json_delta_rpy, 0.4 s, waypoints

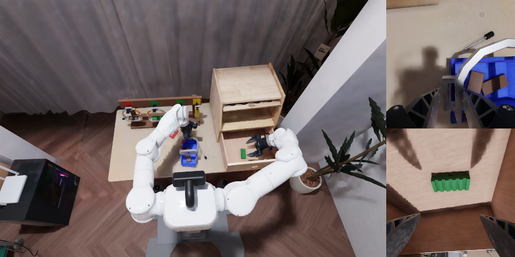R 372 -396 117, 11 63 -77, -98 20 2, 85. L 496 -13 101, -17 -21 -96, -98 15 14, 26. Camera -148 -15 1333, 50 -2 -87, -6 -100 -1

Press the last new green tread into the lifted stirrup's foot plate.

{"right": {"position": {"x": -2.7, "y": 1.8, "z": -4.2}, "rotation": {"roll": -0.1, "pitch": -1.5, "yaw": 4.5}, "grip": 1.00}, "left": {"position": {"x": -0.2, "y": -0.2, "z": 0.1}, "rotation": {"roll": 0.0, "pitch": -0.1, "yaw": 0.0}, "grip": 0.00}}
